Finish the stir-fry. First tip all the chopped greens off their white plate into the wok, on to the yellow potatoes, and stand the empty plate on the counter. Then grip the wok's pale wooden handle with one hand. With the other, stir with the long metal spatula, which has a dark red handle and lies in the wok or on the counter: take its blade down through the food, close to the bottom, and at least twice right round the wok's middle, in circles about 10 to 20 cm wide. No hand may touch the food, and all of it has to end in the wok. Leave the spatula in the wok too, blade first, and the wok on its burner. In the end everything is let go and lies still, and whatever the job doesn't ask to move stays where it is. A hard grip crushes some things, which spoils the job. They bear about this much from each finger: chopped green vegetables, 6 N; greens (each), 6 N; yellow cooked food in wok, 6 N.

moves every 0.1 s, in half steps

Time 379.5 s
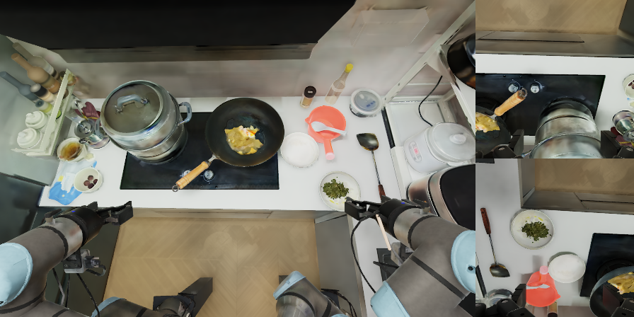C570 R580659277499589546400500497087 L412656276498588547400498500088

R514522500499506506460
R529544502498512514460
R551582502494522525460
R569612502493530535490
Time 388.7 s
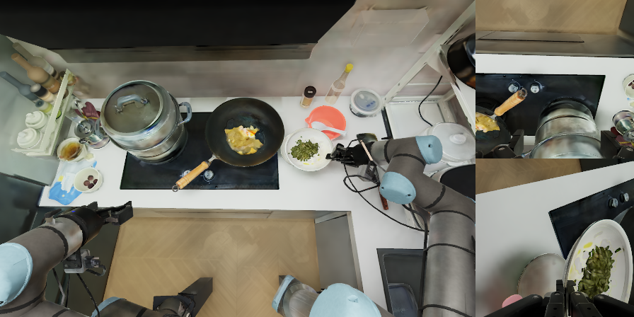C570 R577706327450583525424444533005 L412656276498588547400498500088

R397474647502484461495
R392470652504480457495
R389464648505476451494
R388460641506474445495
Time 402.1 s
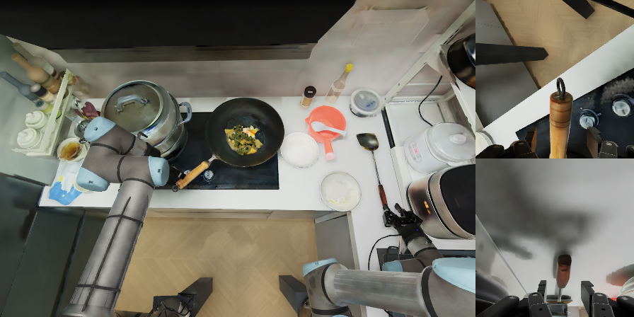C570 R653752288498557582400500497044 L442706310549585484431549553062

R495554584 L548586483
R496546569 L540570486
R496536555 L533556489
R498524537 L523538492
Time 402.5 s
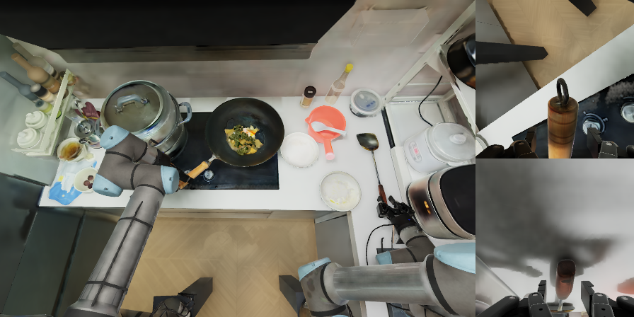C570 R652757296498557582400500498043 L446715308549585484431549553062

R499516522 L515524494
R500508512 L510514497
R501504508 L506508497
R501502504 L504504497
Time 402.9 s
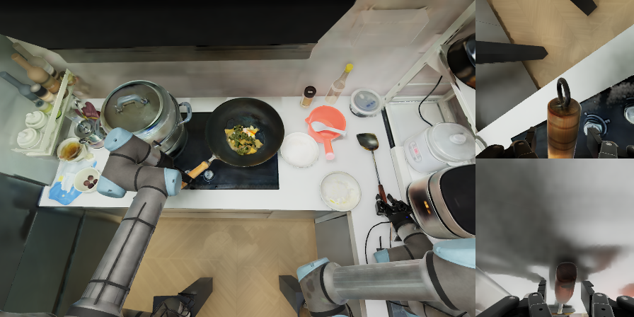C570 R652759298498557582400500498044 L448717308549585484431549553062

L502504498
hold
hold
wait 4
R502500500500500500460 L500498500502500500460
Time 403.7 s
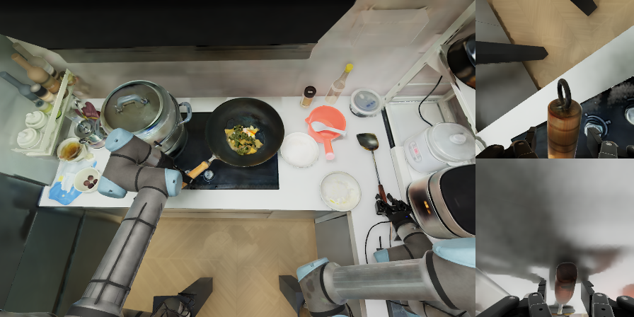C570 R652759299498557582400500498044 L448717308549585484431550553062

R502500500500500500460 L500498500502500500460
R502500500500500500460 L500498500502500500460
hold
R500500498500500500465 L500498500500500500460
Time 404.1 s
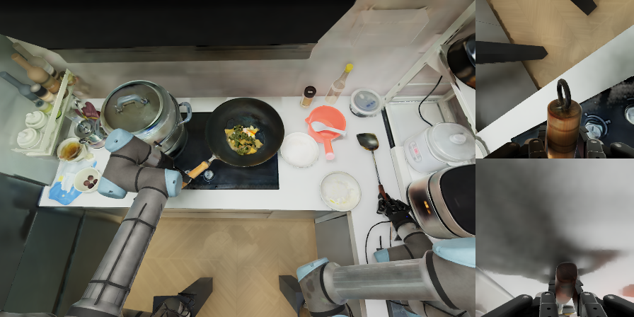C570 R653759299498557582400500498022 L448717308549586485431549554036

R500500498500500500478 L500498500500500500462
R500500498500500500478 L500498500500500500467
R500500498500500500478 L500498500500500500467
L500498500500500500467
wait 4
R499474494490500500490
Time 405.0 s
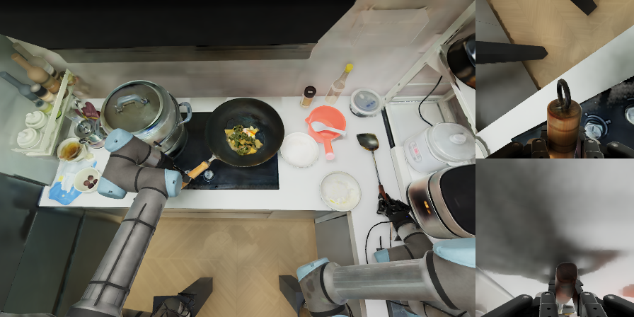C570 R653759299498557582400500498022 L448717308549586485431549554033

R500448486480500501490
R501406478465500499490
R498370472451500499490
R498334476439500497490
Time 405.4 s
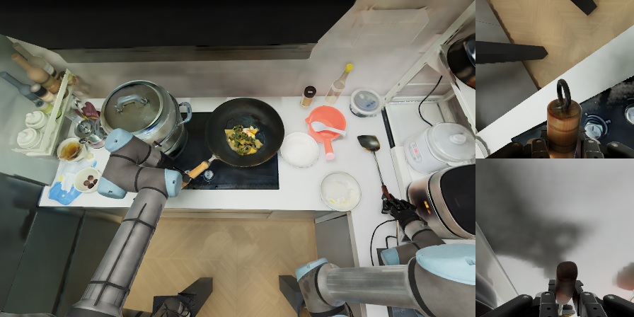C570 R653751296498566575400499498022 L448717308549586485431549554033

R501306478429500497490
R500500500500500500490
R500500500
R500500500
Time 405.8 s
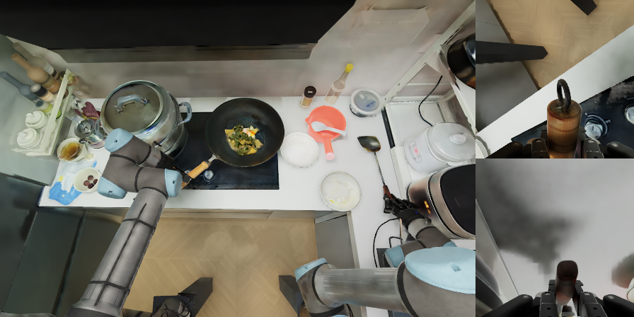C570 R652750296497569573400498498022 L448717308550586485432549554033

R500510500
R500510500
R500510500
R498506500
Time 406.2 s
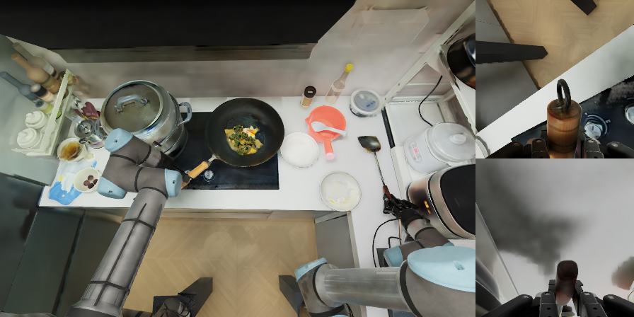C570 R652751296498568573400499498022 L448717308550586485432549554033

hold
hold
hold
hold
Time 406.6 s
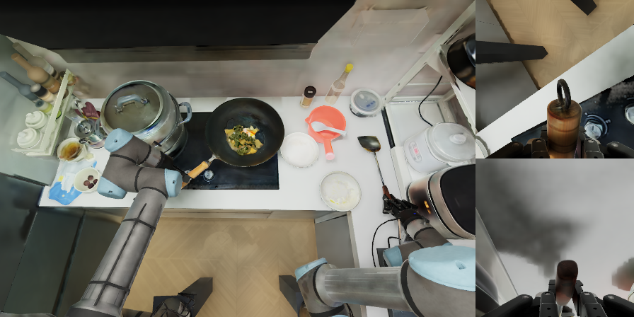C570 R652751296498568573400499498022 L448717308550586485432549554033

hold
R484490498498500498490
R467482495495500497490
R448454490485500496490
R433430484477500495490
R439386483457500496490
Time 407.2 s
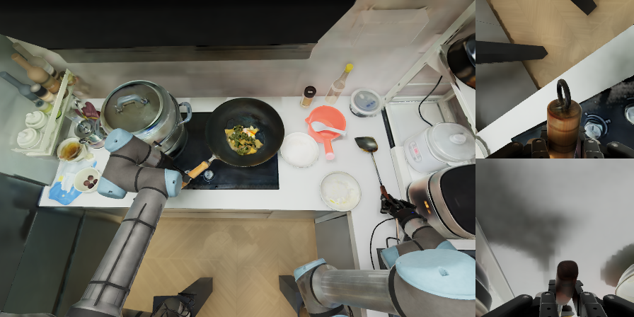C570 R647746295499571570400500498022 L448717308550586485432549554033

R449348484441500497490
R459316496427500497490
R466294505419500496490
R465288525412500495490
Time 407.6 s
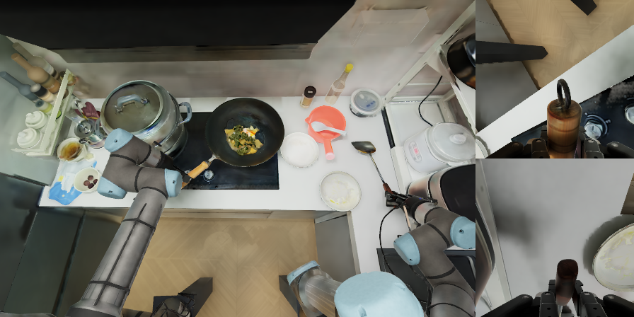C570 R642728295499588548400500498022 L448717308550586485432549554033

R466286542408500496490
R465298562406500494490
R465308578404500494490
R463318589410498495490
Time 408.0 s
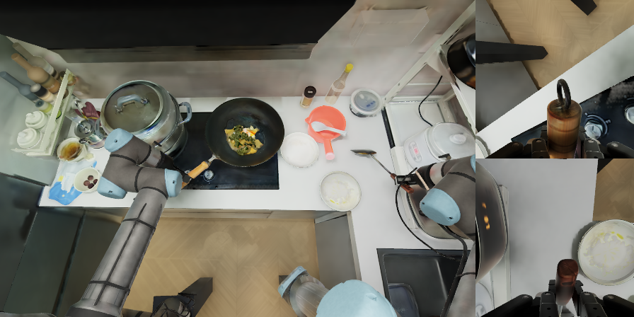C570 R639704302499599511400500498022 L448717308550586485432549554033

R462322595414498495490
R457312577437496496490
R454300558455494495490
R451290540471494496490
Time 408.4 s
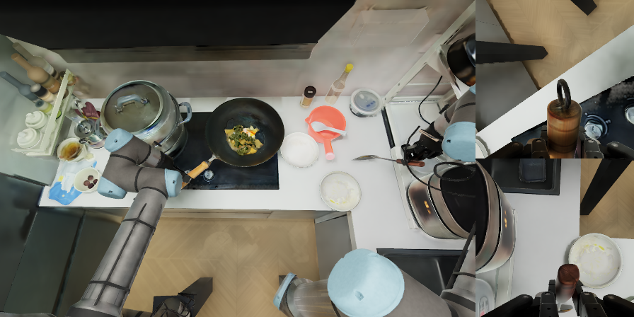C570 R634682312501598482400500497022 L448717308549586485431549554033

R449284526481494497490
R438286520488494498490
R427288515490494500490
R397310512492492499490
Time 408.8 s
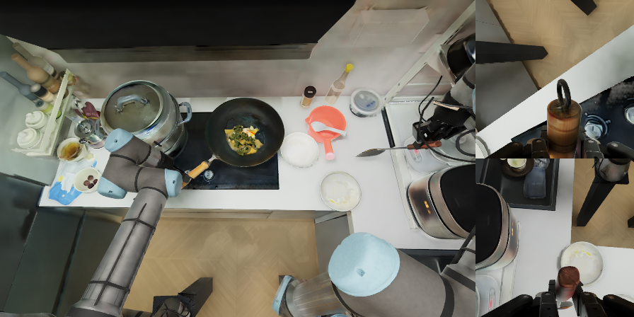C570 R628657315502597476400501495022 L448717308549586485431549554033

R368332508494492499490
R334376501496492499490
R310414499500492500490
R293450495502492500490
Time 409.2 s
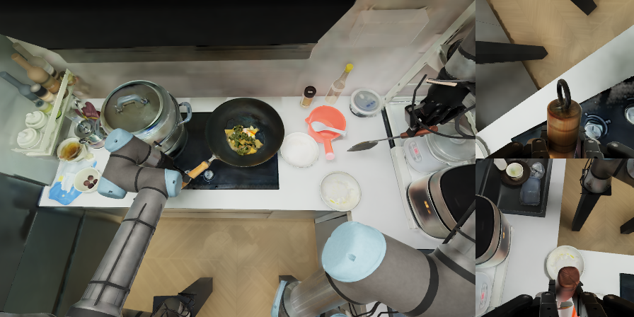C570 R610640316503596474400501491022 L448717308549586485431549554033

R282474493502492500490
R278486489504494499490
R276496488502494500490
R276500490504494499490
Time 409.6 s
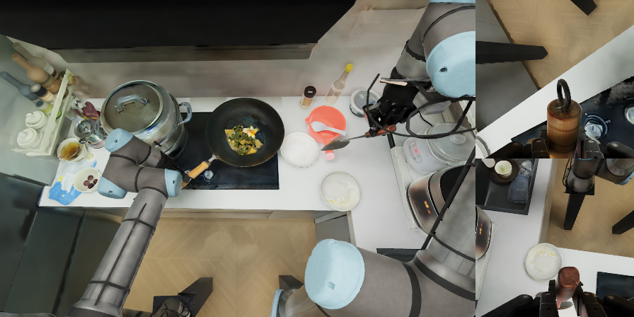C570 R583638316504597475401501489022 L448717308549586485431549554033

R276502490504494499490
R274502490504494501490
R274502490504494501490
R274504490504494501490
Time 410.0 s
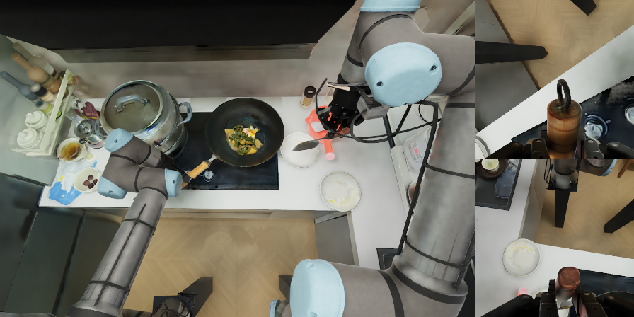C570 R556639315504597477401501486022 L448717308549586485431549554033

R274504490504492499490
R276510490504492499490
R276514492504492499490
R290520490504492499490
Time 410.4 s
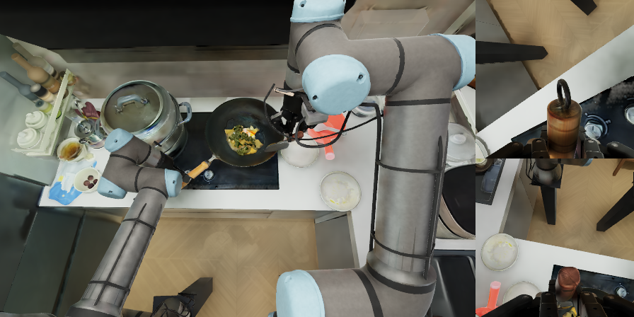C570 R530640314505597478401501483022 L448717308549586485431549554033

R302524492504494501490
R337524492504494501490
R367522492
R410516495
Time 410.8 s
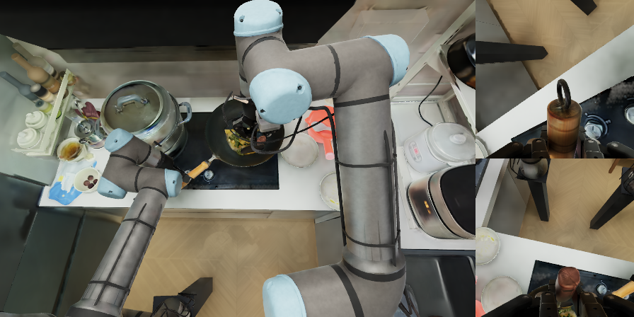C570 R509643313505598480402501481022 L448717308549586485431549554033

R445510496
R471504498
R486500498
R494498499
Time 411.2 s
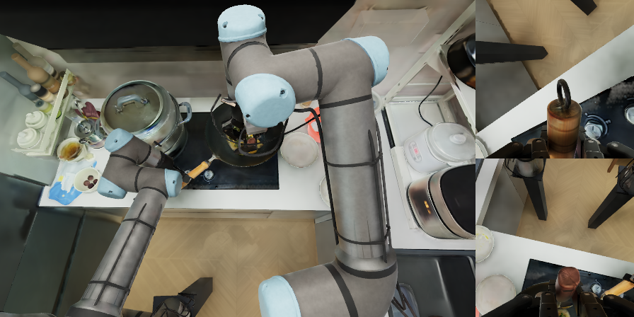C570 R504644313505598480402501481022 L448717308549586485431549554033

hold
hold
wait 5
R502520498
R502538498502498500490
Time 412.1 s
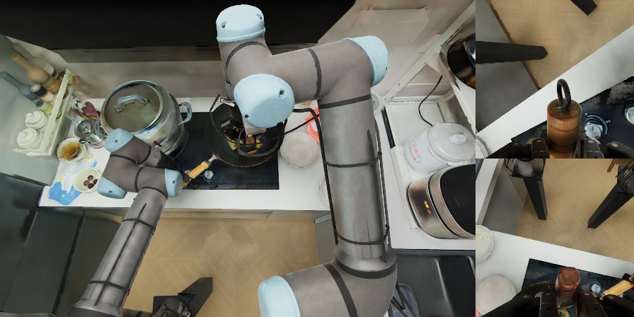C570 R504645313505598480402501480022 L448717308549586485431549554033

R501566496504498501490
R501588492507498503490
R506606489509498503490
R514618488509498505490
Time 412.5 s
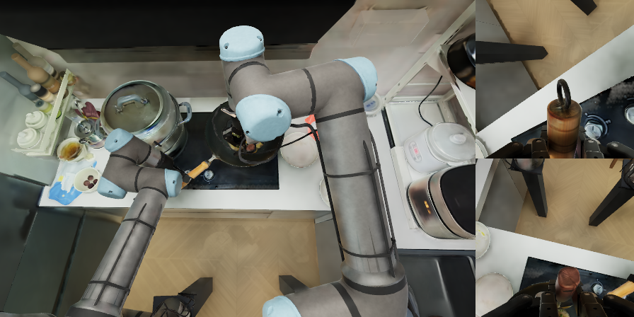C570 R504654312505598482402501479022 L448717308549586485431549554033

R541620490515498506490
R566618492523498505490
R570610497530498497490
R567602500537496490490
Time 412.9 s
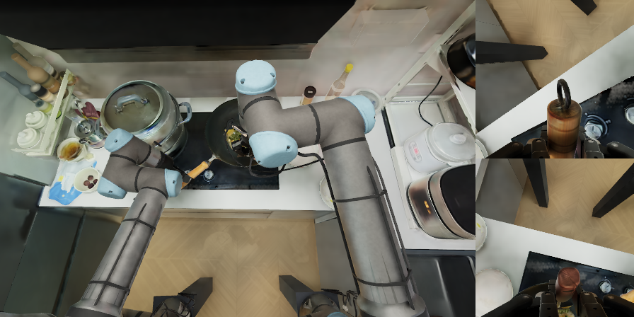C570 R510668311503599490402501479022 L448717308549586485431549554033

R556584512540496484490
R548570521541496478490
R536564535542496482490
R527562544542496485490
